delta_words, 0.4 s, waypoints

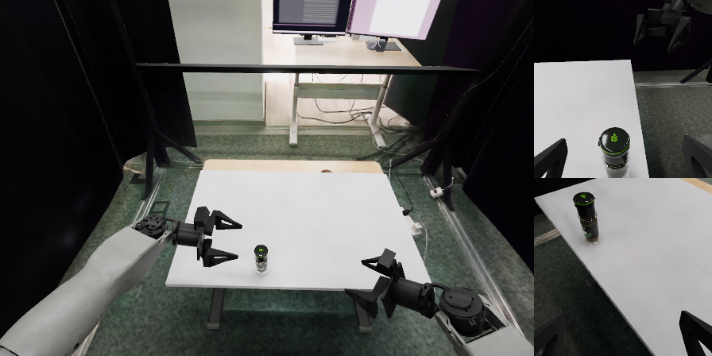R 221 627 289, -67 50 55, 63 0 78, 89. L -83 602 377, 99 16 -5, -5 2 -100, 89. Base. Camera 782, 0 70 71, 100 0 0

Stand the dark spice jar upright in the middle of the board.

R right 0 L left 16 down 80 away 1 tipnear 1 ccw 10 tipleft 3 B500500500
